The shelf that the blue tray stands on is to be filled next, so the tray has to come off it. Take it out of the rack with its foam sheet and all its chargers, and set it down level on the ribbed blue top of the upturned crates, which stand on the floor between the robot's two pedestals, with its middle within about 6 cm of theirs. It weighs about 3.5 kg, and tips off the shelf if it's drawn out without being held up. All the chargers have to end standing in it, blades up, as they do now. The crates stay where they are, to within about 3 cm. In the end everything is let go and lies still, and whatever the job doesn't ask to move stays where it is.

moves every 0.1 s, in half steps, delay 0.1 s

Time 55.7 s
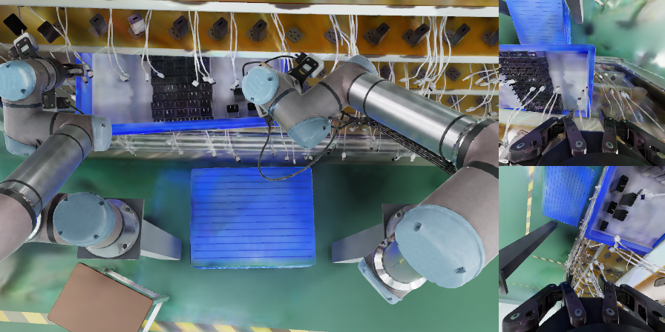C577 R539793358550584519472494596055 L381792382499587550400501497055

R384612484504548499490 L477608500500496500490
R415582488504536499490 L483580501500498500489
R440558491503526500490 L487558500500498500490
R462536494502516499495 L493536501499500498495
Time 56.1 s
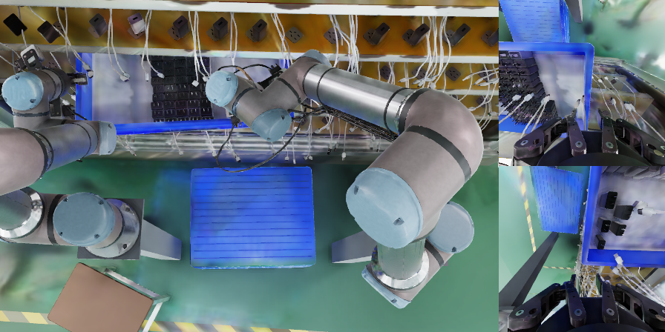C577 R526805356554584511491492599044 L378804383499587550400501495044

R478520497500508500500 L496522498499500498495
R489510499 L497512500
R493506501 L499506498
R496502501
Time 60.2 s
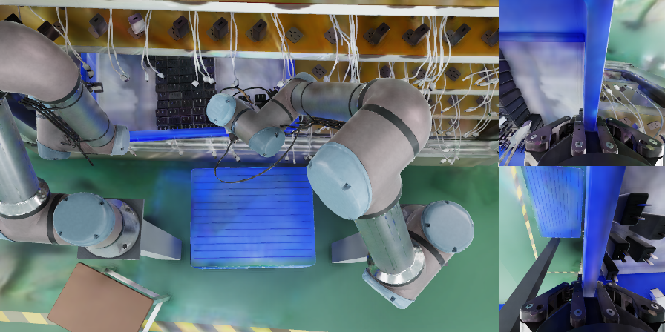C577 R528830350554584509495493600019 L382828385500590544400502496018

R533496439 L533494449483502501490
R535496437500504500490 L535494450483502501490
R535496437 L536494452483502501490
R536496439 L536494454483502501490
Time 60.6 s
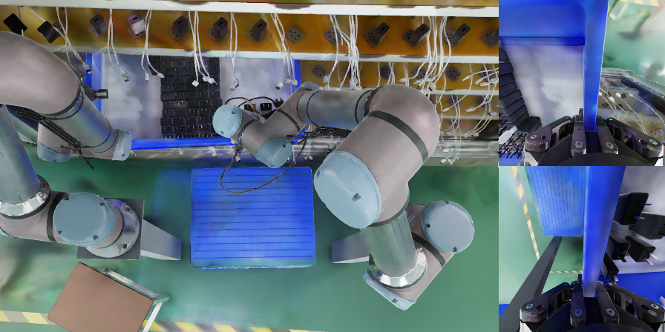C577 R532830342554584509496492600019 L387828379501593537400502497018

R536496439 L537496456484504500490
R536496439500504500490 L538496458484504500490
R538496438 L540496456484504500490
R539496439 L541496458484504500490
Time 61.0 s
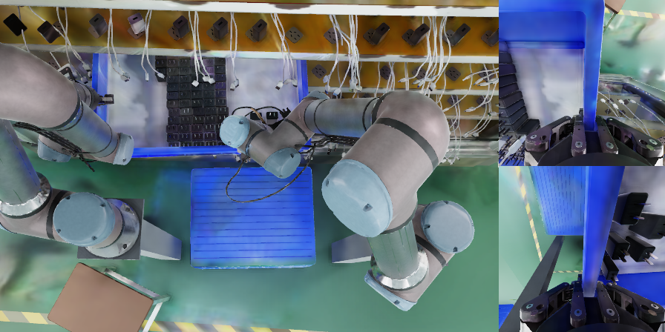C577 R536830335554584508497492600018 L391828373501595530400502499018

R539496439500504500490 L542496460484504500490
R540498441 L542496460486504501490
R540498441500504500490 L543496461486504501490
R540498441 L543496461486504501490
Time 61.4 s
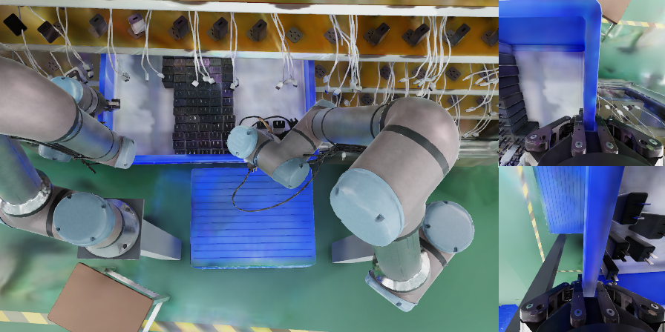C577 R540830328554584507499492600018 L397828368502597523400502500018

R541498442500504500490 L544496463486504501490
R541496442 L546496464486504501490
R544496443500504500490 L546496464486504501490
R545496444 L547496463486504501490
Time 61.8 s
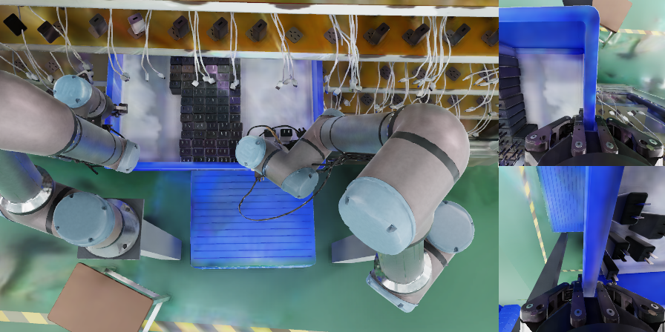C577 R545830321554584506501492600018 L402828364502599517400502502018

R545498444500504500490 L549496465486504501490
R547498446 L549496465486504501490
R546498449500504497490 L550496466487504500490
R546498449 L550496466487504500490
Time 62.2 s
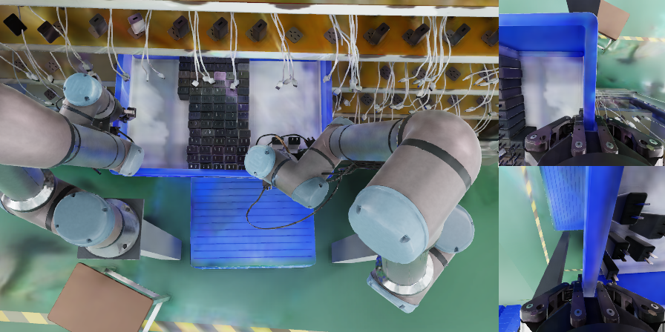C577 R550830315554584505502492600018 L408828359502599511400502503018

R547498450500504497490 L551496468487504500490
R549498452 L551496468488504501490
R550498453 L554496468488502501490
R551498455500502500490 L554496468488502501490
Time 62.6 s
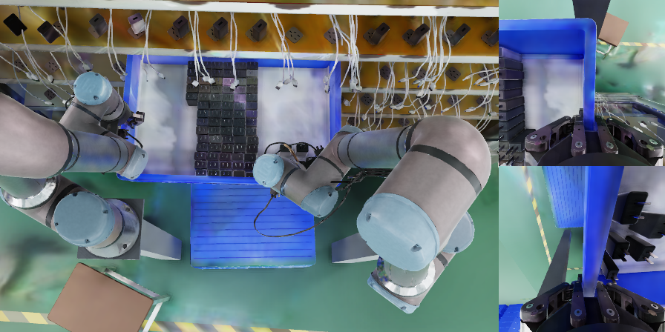C577 R556830309555583504504492600018 L414827355502600505400502505018

R552498457 L555496470488502501490
R552498457 L555496470488502501490
R555498460 L555496470490502500490
R555498460500502500490 L557496468490502500490
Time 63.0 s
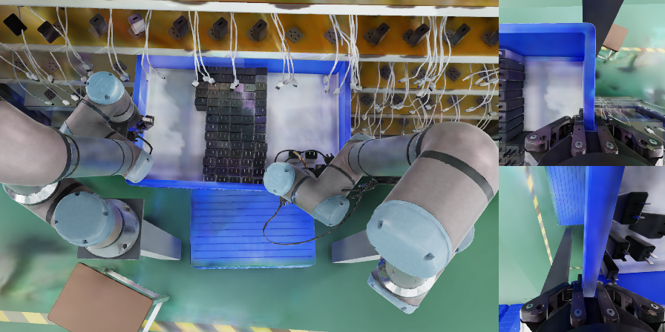C577 R562830304555584504504492600019 L421827351501600500400501506018

R557498463 L557496468490502500490
R557498463 L558498470490502500490
R559498464 L558498470490500500490
R560498466 L558498470490500500490
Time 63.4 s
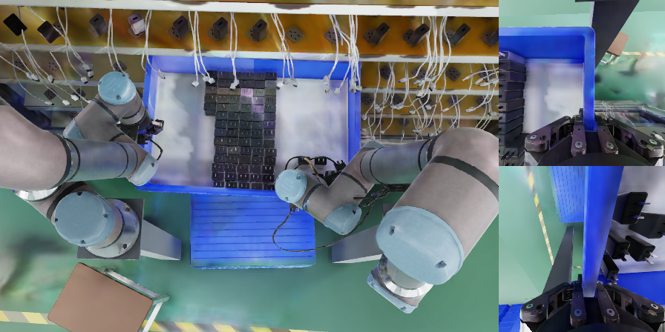C577 R568830299555584504505492600018 L427827347501600495400502506018

R555498470 L553500471491500502490
R552498472 L550500473493500501490
R540498479 L538500480
R532498485 L529500485
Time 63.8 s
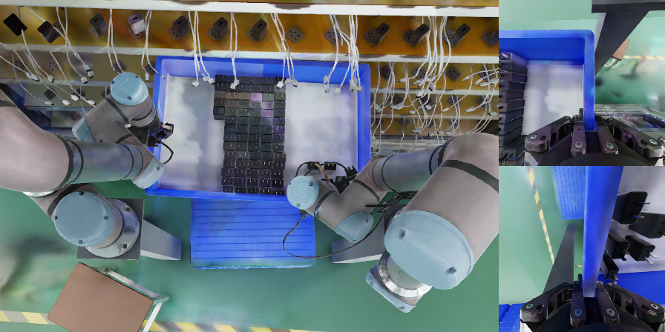C577 R575830296555584504505492600018 L434827344501600491400502506018

R519498492 L518500491
R512498496 L511500494
R506498498 L505500496
R504498499
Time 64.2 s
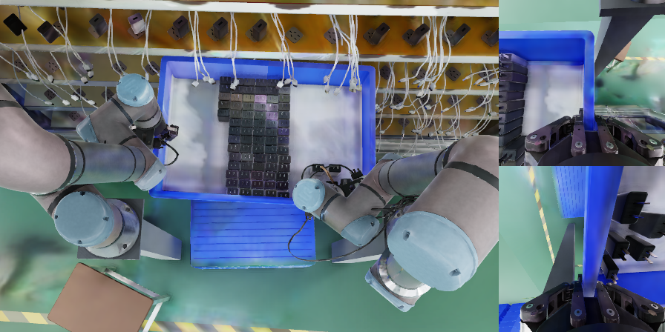C577 R577830295555584504505492600018 L436827343501600491400502506018

hold
hold
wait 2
L498498501498500501522
L498498501498500501522
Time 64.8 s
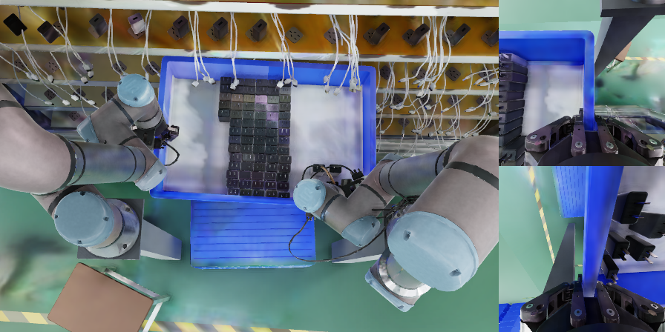C577 R577830295555584503505492600018 L436827343501600491400502506018

L498498514504500499522
L499498528510500500522
L504496570529500498515
L507494606543500497500
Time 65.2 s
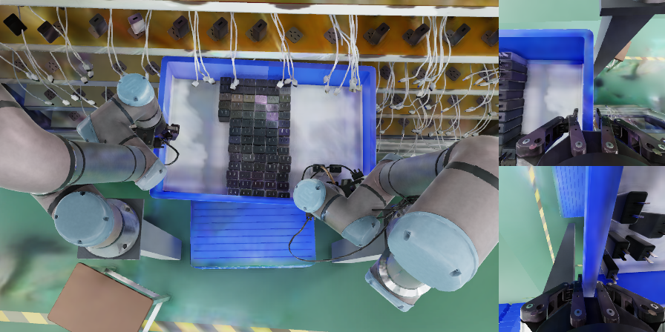C577 R577830295555584503505492600018 L436827345501600493400501506040

L510494649560498496500
L510494682573498496500
L511494699580498496500
L511494709585498495500
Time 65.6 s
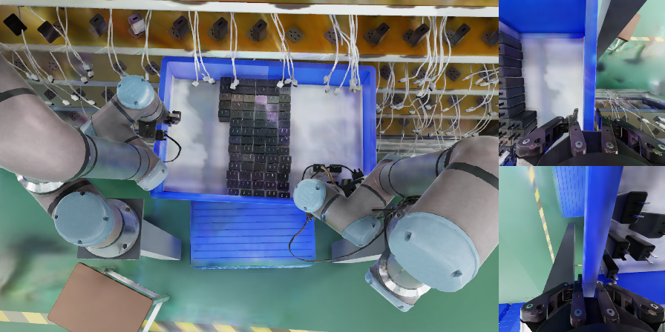C577 R577829295555583504505492600018 L437827363503598519400502506040

L510494695579498494500
L508496676572498495500
L505496633556498497500
L504498599542498498500
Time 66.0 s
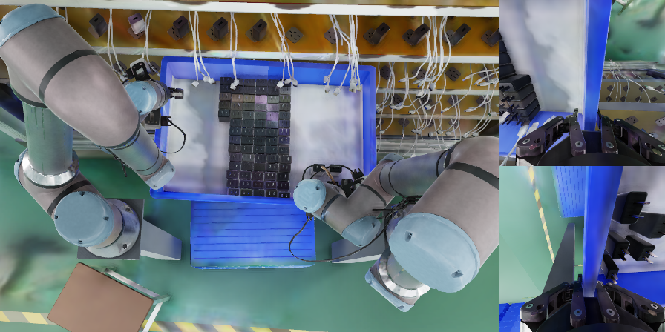C577 R577829295555583504505492600018 L439826386505587549400502506040

L501500560526498500461
L500500536514498499461
L499500518507500499461
L500500510
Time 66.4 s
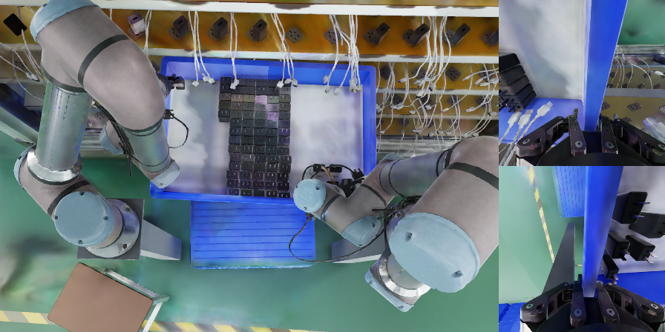C577 R577829295555583504505492600018 L439826393505581558400502506026

L499500506503500500475
L500500503500500500483
L500502503500500500483
L500502503500500500483
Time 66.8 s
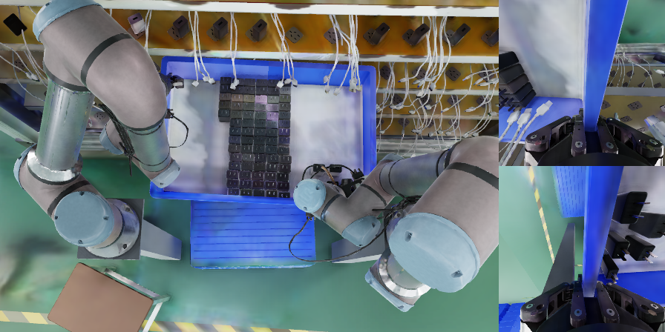C577 R577829295555583504505492600018 L439826394505581558400502506018

R500500497 L500498500
R501498494 L499494496
R498496478 L500490480490500500490
R497494464 L497486464481500502490
R494496437500502500490 L500488442468502502490
R491500413 L502492422458504502490
R492514395500506500490 L507510411454506503490
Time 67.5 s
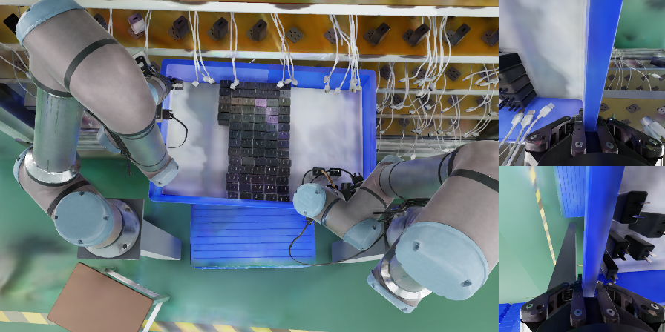C577 R577829290555584504506492600019 L439825389504586550400501506018

R490528383500508500490 L512524405454506503490
R494554378500508500490 L519550407458508502490
R498576377500510500490 L527574411461508502490
R502604382500510500490 L533602419468510502490
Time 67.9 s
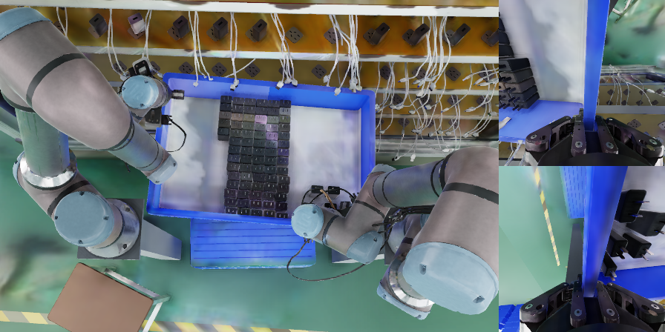C577 R575832278555584502508492599020 L440828379504594535400501508018

R507626388500510500490 L538626425474510503490
R510644399500508500490 L539644436481510502490
R514658408500508500490 L540658444486508501490
R516668419 L537668450492506499490
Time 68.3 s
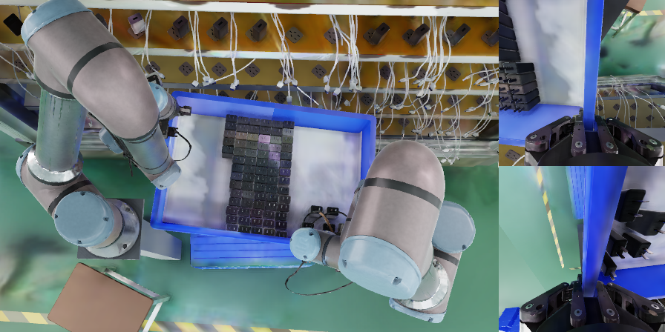C577 R576849263555584500512492599020 L444844368504597523401501513018

R517676428 L536674454494506499490
R518680438 L531678458
R517684444500504500490 L525682460
R514686453 L519684462
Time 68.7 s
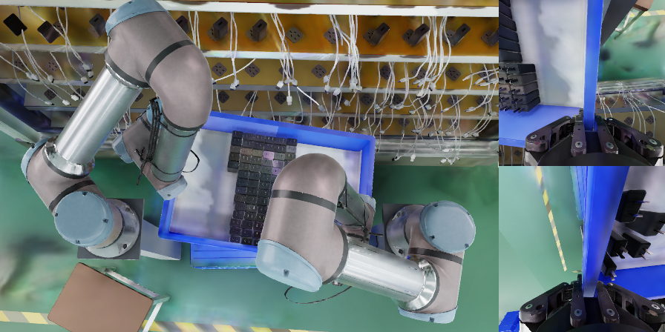C577 R577870255555584499514492599020 L448866363504598520401501515018

R512686457 L513686465
R509688465 L504686466
R505688471 L498686468
R499688476500498500490 L489686470
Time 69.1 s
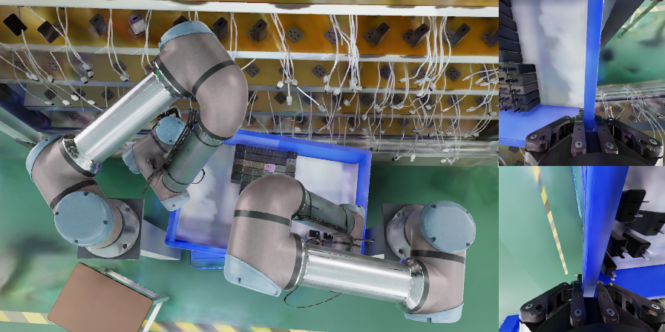C577 R578892250555584498515492599020 L450888359504598520401501515018

R495688481 L483688472502498499490
R487688487 L473688475
R484688492500496500490 L466686479
R478688497 L458686482502496499490
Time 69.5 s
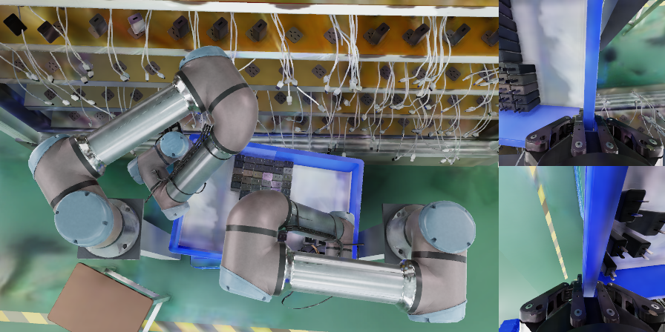C577 R577915248554584499514492599020 L448911356504598520401501514018

R473686501499496498490 L453684486
R468684505 L450682491
R466680509 L449680494500496500490
R471670508502496499490 L455668497
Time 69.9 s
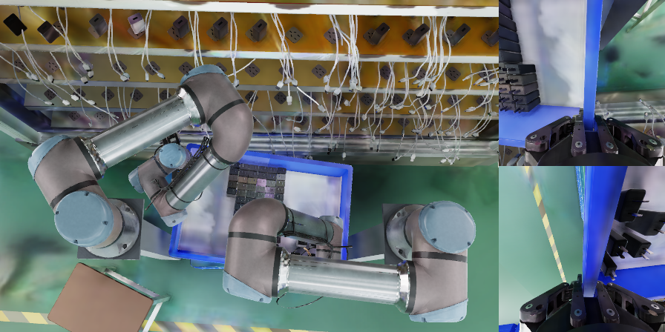C577 R573937248554584499513492599020 L442933354504598520401501513018

R473658508 L460658498
R482630506 L472632499
R490606503 L480608500
R496574501 L488574501
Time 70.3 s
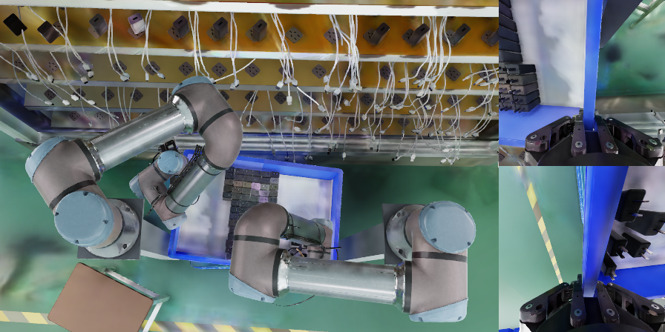C577 R569955249554584500512492599020 L438951354504598520401501512018

R500548500 L493550501
R503528500 L496528501
R503516500 L497516500
R503508500 L497508500
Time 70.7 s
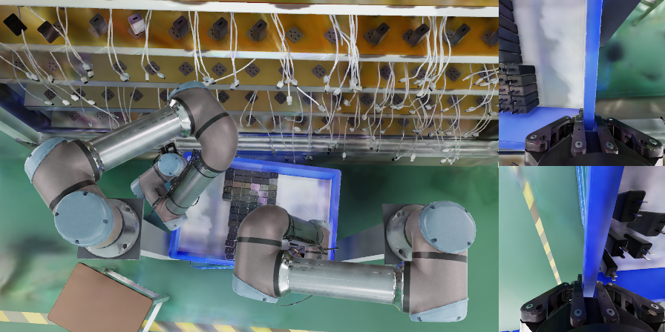C577 R569961249554584501511492599019 L437956354504598520401501512018

R503504500 L497504500
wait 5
R503500498
L500500500
R503502498 L500502500
R503502498
R503504498 L500504500
R503504498 L500504500
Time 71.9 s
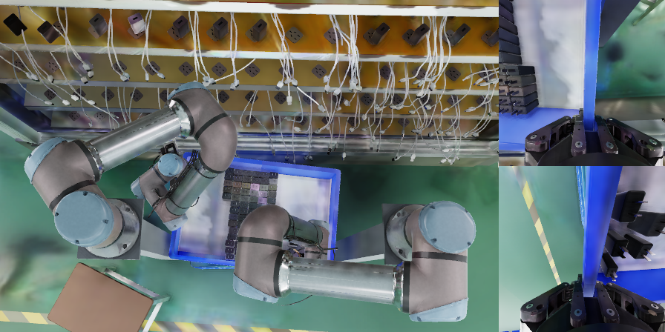C577 R569962249555584501511492599018 L437957354504598520401501512018

R503504498 L500504500
R503504498 L500504500
R504504499 L500504500
R504504499 L500504500
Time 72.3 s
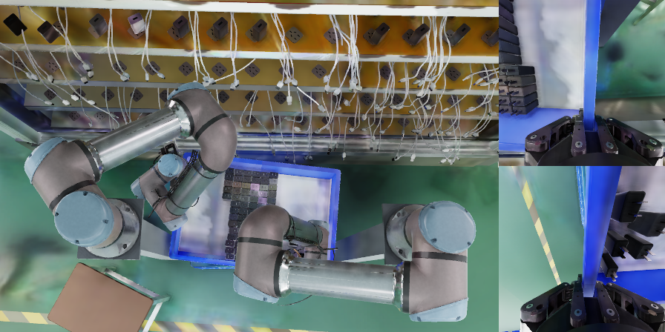C577 R569962249555584501511492599018 L437958354504598520401501512018

R504504499 L500504500
R504504499 L500504500
R503504498 L500504500
R503504498 L500504500
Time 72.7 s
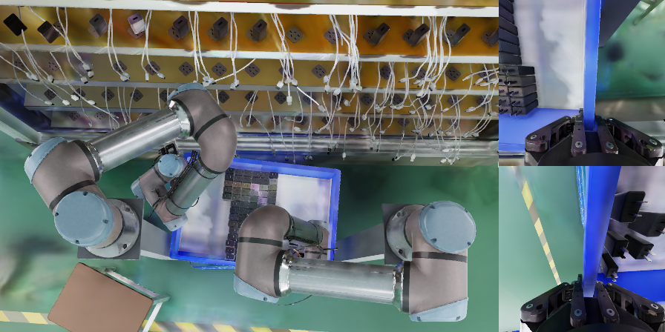C577 R569963249555584501511492599018 L437958354504598520401501512018

R500500500 L500500500
hold
R500498500
R498496501
R500496500
R500496500500500500522 L500500500500500500522
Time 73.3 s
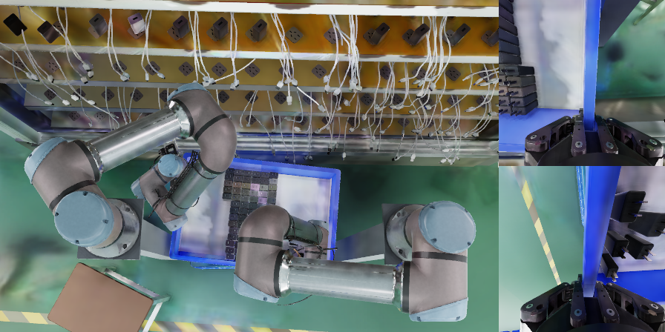C577 R569963249555584501511492599018 L437959354504598520401501512018

R499496498500500500522 L500500500500500500522
R497496500500500500522 L500500500500500500522
R497498500500500500522 L500500500500500500522
R493488501501500502512 L502488499500500500515
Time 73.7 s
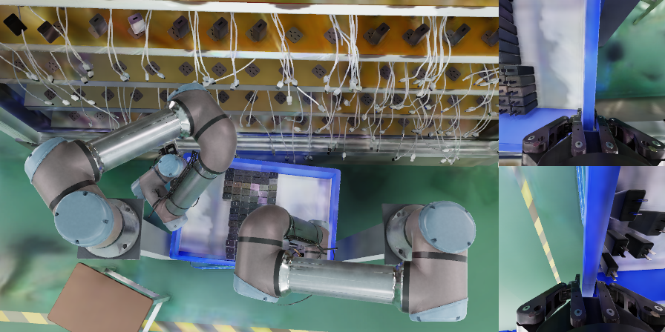C577 R569962249555583501511492599040 L437959354503598520401501512040

R490476500 L502474499
R482446499 L502442499
R474420500 L503414500
R467396500 L501386502
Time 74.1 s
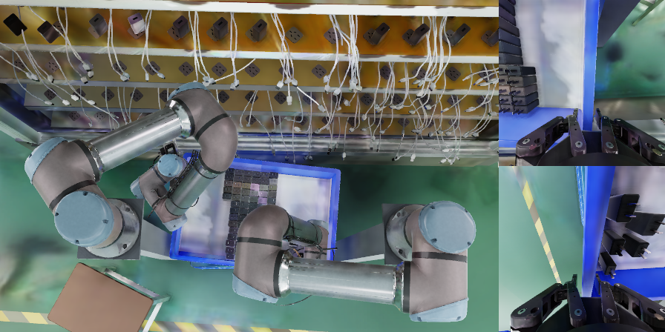C577 R568958249555584501511491599040 L437954354503598520401501512040

R462380500 L501368502
R466388499 L501376502
R470400498 L501390502
R479428499 L501422502
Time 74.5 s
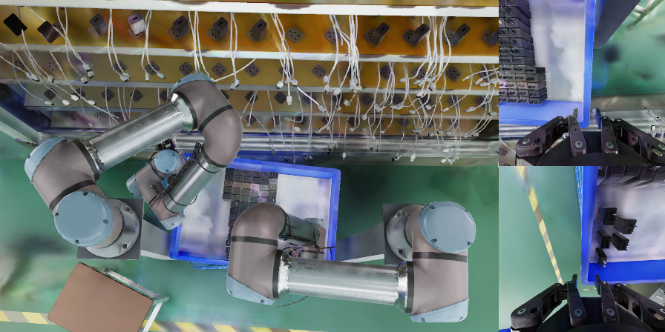C577 R564945250555584501511491599040 L437940354503598520401501512040

R487454500 L501450502
R493474501 L501474502
R497488500 L501486502
R499494498 L501496502
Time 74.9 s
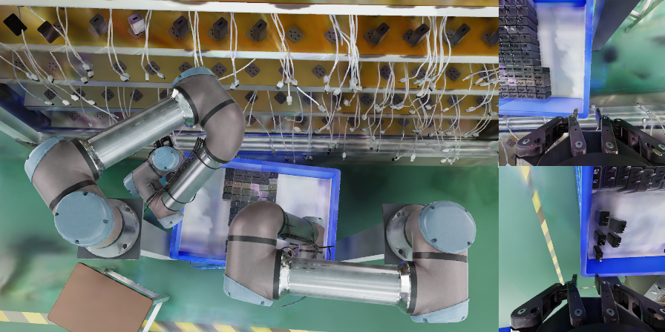C577 R562939249555584501511491599040 L437933354503598520401501512040

hold
L500504500
L502506499
L502506499
L502506499
L499504498
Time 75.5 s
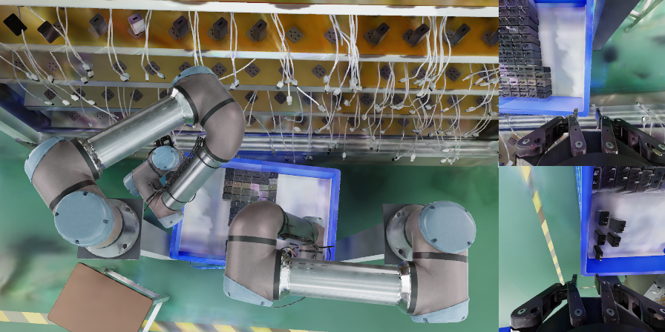C577 R562939249555584501511491599040 L437933354504598521401501512040

L498502497
hold
hold
hold
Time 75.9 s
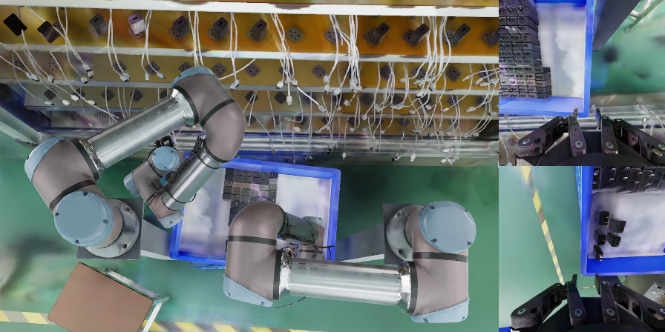C577 R562939249555584501511491599040 L437934354504598520401501512040

hold
hold
hold
hold
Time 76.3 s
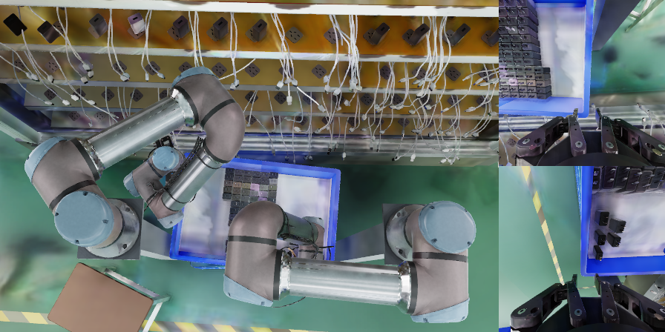C577 R562939249554584501511491599040 L437934354503598520401501512040

hold
hold
hold
hold
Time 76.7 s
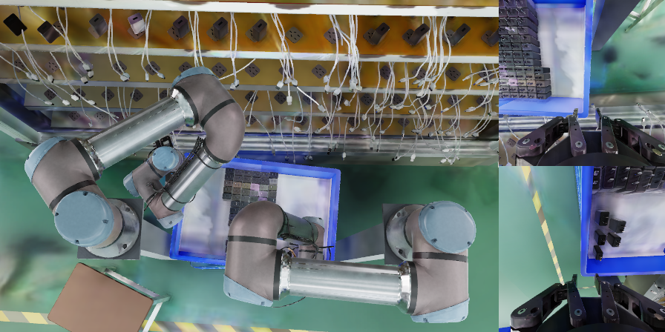C577 R562939249555584501511491599040 L437933354503598520401501512040

hold
hold
hold
hold
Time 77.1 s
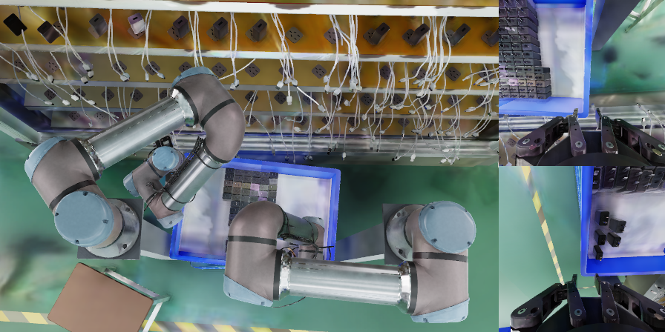C577 R562939249555584501511491599040 L437933354503598520401501512040

done
